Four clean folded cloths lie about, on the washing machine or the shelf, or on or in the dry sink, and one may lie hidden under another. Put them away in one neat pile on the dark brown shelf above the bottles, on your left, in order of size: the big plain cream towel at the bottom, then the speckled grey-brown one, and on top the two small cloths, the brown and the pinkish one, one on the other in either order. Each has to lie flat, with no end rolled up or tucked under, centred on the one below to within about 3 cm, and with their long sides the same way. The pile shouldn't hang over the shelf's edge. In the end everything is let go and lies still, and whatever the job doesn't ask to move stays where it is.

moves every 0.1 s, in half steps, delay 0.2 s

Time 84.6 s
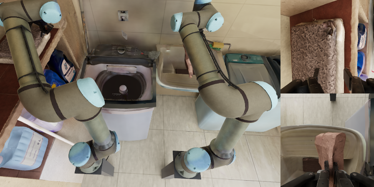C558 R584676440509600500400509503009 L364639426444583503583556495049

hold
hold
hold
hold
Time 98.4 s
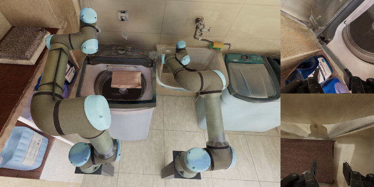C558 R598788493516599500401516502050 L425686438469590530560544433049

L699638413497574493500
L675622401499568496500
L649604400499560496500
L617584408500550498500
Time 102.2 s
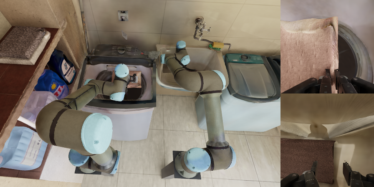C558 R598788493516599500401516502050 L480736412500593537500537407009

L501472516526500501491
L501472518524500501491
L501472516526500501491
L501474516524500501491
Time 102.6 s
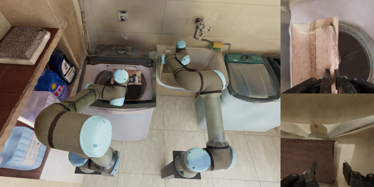C558 R598788493516599500401516502050 L480730415500585553500553415009

L501474516524500501491
L501474518524500501491
L501476516524500501491
L501474516524500501491
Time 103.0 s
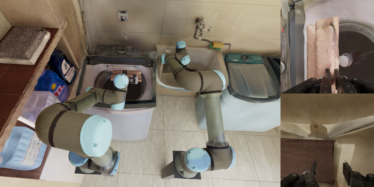C558 R598788493516599500401516502050 L480725419500575566501566425009

L501474516526500501491
L501474516526500501491
L500486508516500501491
L501494504
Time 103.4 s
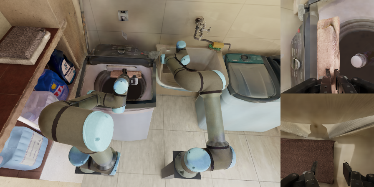C558 R598788493516599500401516502050 L480721422500565576500576435009

hold
hold
hold
hold
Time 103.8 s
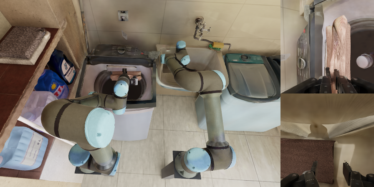C558 R598788493516599500401516502050 L480720423499561579500579439009

L490486508500496500491
L458448531504484503491
L411388561511468506491
L364326576519452510491
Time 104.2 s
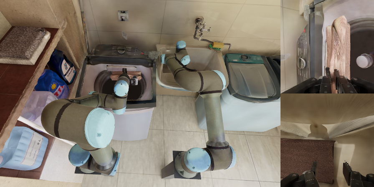C558 R598788493516599500401516502050 L478718424497561579502579439009

L327272567522442512491
L379338536515460507491
L366312511517456507491
L346280483519448510491
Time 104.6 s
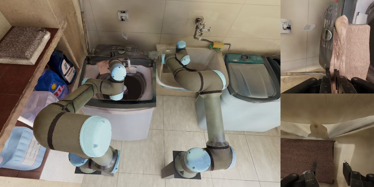C558 R598788493516599500401516502050 L455688435472552581512585449009

L363296482519452510491
L373304452517454507491
L374296423519454508491
L387314430517460507491
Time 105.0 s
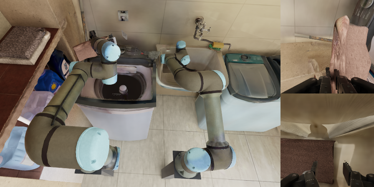C558 R598788493516599500401516502050 L431653433446542573520591463009

L413350423515466507491
L429374425511470504491
L430370420513470505491
L469442462506488503491
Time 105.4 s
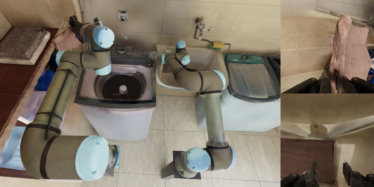C558 R598788493516599500401516502050 L413624421429533562523594477009

L492486488
hold
hold
hold
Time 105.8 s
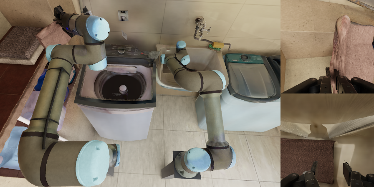C558 R598788493516599500401516502050 L407612414423529557523596482009

hold
hold
hold
hold
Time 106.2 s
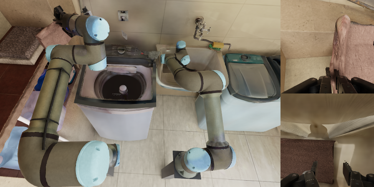C558 R598788493516599500401516502050 L407612413423529557523596483009

hold
hold
hold
hold
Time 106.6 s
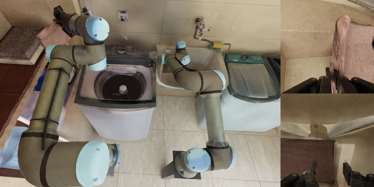C558 R598788493516599500401516502050 L406612413423529557523596483009

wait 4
L483496513500496500491
L431486542502486502491
L353474580503472505491
L269472605505460507491
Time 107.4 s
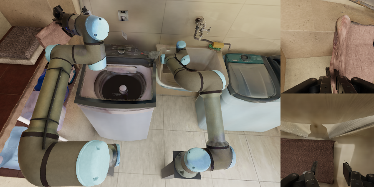C558 R598788493516599500401516502050 L405611415422529556523596483009

L200480602504452509491
L289494562503466507491
L265506537501464506491
L235518513501462506491
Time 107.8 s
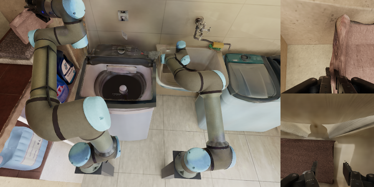C558 R598788493516599500401516502050 L364607431410524537522597491009

L258518509501466506491
L291526487501472506491
L316528473501476506491
L307530466501474506491
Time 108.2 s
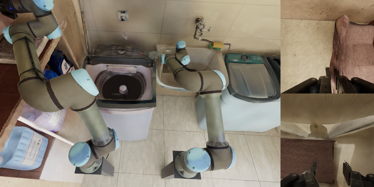C558 R598788493516599500401516502050 L323609434404520517520598497009

L414518482500490502491
L480506498
L500502502
hold
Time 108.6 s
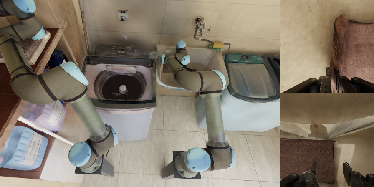C558 R598788493516599500401516502050 L297613429402517506517599499009

hold
L502500502
L509504508499502494491
L518510514500504488491
L529518520500506480491
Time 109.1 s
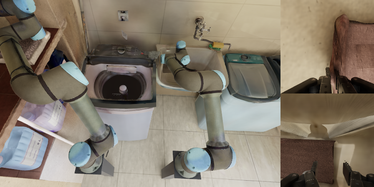C558 R598788493516599500401516502050 L297613429402518506518598499009

L537524519501506476491
L548532517500506469491
L559538511498504467491
L568542505498502465491
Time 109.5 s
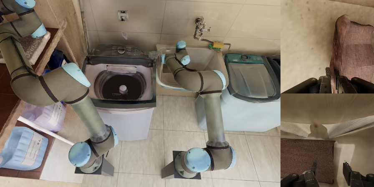C558 R598788493516599500401516502050 L302617433405530509530595497009

L574544498497500463491
L578544488499498463491
L579542480496496465491
L574540475497494471491
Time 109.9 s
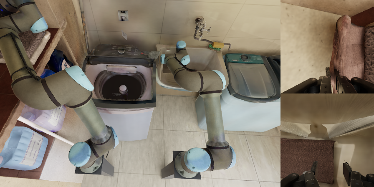C558 R598788493516599500401516502050 L316626433416554509553584495009

L566534474497494475491
L551524477497496481491
L534516484496498487491
L515508495
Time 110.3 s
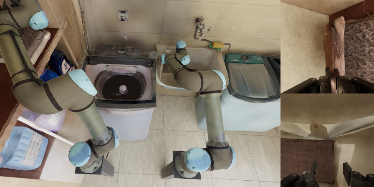C558 R598788493516599500401516502050 L328632428426567505567574496009

L506500499
hold
hold
hold
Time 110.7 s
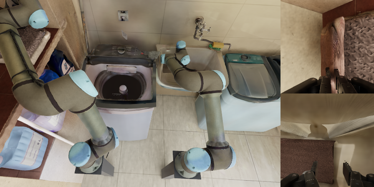C558 R598788493516599500401516502050 L330633427428569504569572495009

hold
L510508500501500496491
L520516500500500492491
L529520499500500490491
L529522499500500488491
L527520497500500488491
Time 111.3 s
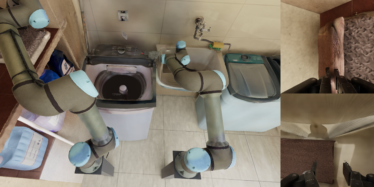C558 R598788493516599500401516502050 L333635427430572504572570495009

L527522497498500487491
L525518497498500489491
L529514499500500490491
L531512500500500490491
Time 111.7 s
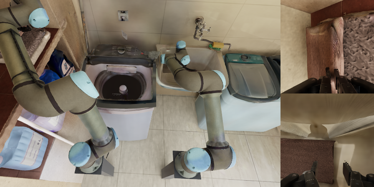C558 R598788493516599500401516502050 L337639427435576504576565495009

L533512498500500490491
L531512498500500488491
L531512498500500488491
L533512498498500487491
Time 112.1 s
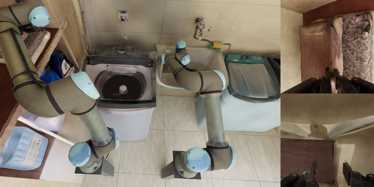C558 R598788493516599500401516502050 L343641427440580504580560495009

L527510497498500489491
L516504499499500494515
L504502501500500498515
L500500500500500500515
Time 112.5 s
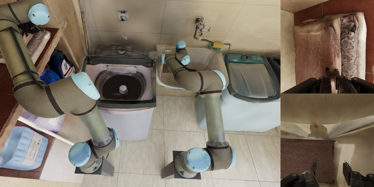C558 R598788493516599500401516502050 L348643426446584503584554494009

L500502500500500500505
L500502500
hold
hold
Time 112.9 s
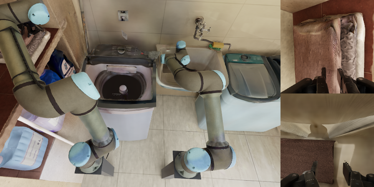C558 R598788493516599500401516502050 L348643426447584503584554494024

hold
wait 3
L506492499500500502526
L514482499501500504526
L521474498501500506525
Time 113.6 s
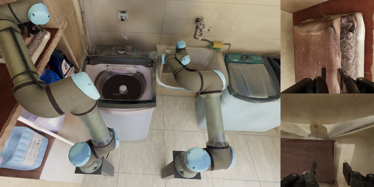C558 R598788493516599500401516502050 L348643426447584503584554494024

L523472498500500508512
L518478499501500506500
L519478497501498506500
L519476497
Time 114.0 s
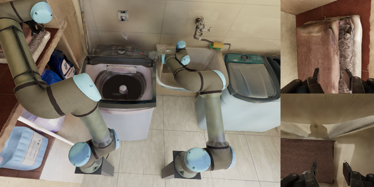C558 R598788493516599500401516502050 L352639426443582503582557494050

L521472496499500506500
L521472498501500506500
L517480497499500506500
L511486498
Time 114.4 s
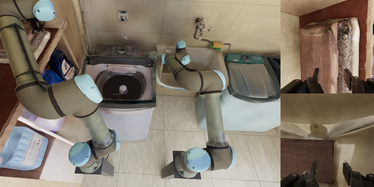C558 R598788493516599500401516502050 L355635426441581503580559495050

L504494499
hold
hold
hold
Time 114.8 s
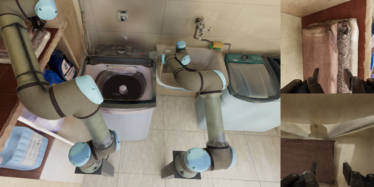C558 R598788493516599500401516502050 L357632426439579503579561495050

hold
R501512506500502502500
R502522513499502506500
R503532517499502508500
R506534513499500508500
R506534513501500506500
R506528511
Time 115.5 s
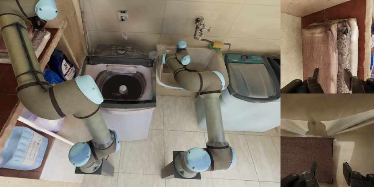C558 R598791496512599499401512503050 L357633426439579503579561495050

R504528509
R505530505500500502500
R506536503
R506528503
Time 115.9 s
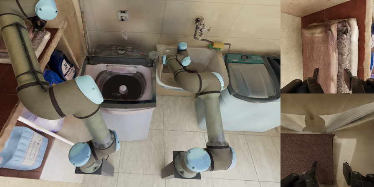C558 R599796498510599500401510503050 L357633426439579503579561495050

R504528501
R504530501
R504534499
R504522499500500502460
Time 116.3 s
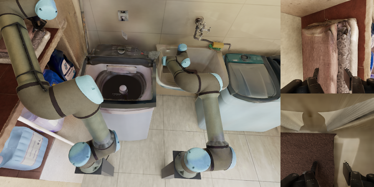C558 R599801498509600500400509503050 L357633426439579503579561495050

R502510498500500502460
R503506496498500502460
R498506498498500500468
R500508498498500500484
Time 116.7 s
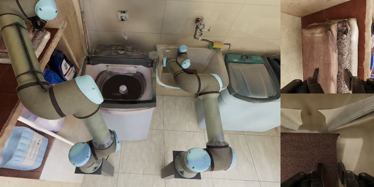C558 R600803498509600500400509503024 L357633426439579503579561495050

R502508498500500500491
R502506498500500500491
R502502498500500500491
R502500498
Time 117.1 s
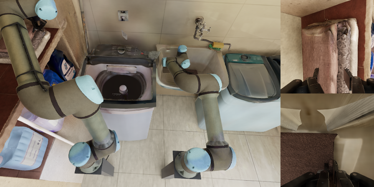C558 R600804498509600500400509503010 L357633426439579503579561495050

R502500498
R502500498
R503500496
R505490497499500496491
R507478497499500494491
R506466499500500492491
R504460501500500492491
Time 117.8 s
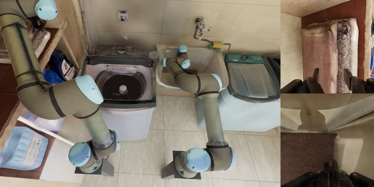C558 R600803498510600500401510503010 L357633426439579503579561495050

R504462501500500492491
R504464501500502492491
R503460505501500492491
R504460503501500492491
